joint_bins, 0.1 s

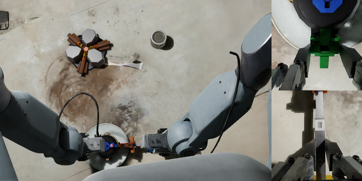R joints 2 72 -119 104 76 -21 30, 149 -63 43, 2 19 -98, 100 -10 0, 15. L joints -11 -68 132 -105 -67 21 -23, 171 186 39, 0 -6 -100, -100 8 -1, 42. Camera 117 19 1204, 20 -3 -98, -14 -99 0

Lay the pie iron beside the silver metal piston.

132 126 129 134 129 126 130 0 123 130 129 122 127 130 127 0
